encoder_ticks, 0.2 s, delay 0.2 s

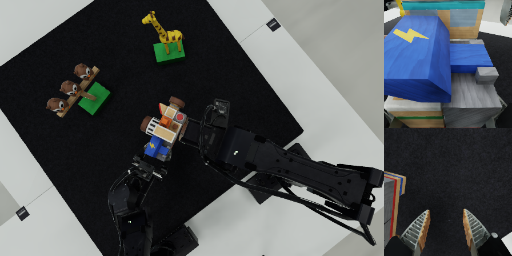R joints 36 92 84 -72 9 80, 282 -105 206, 23 -2 -97, -70 -69 -15, 40. L joints -15 82 32 27 42 16, 327 54 176, 47 -83 -30, -87 -49 -2, 62. Camera 294 -49 833, 5 -3 -100, -57 -82 0
2459,3096,3005,1234,2153,2960,40,1875,2980,2415,2360,2522,2235,62

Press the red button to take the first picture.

2469,2965,2860,1482,2168,3036,90,1879,2984,2418,2353,2503,2229,41
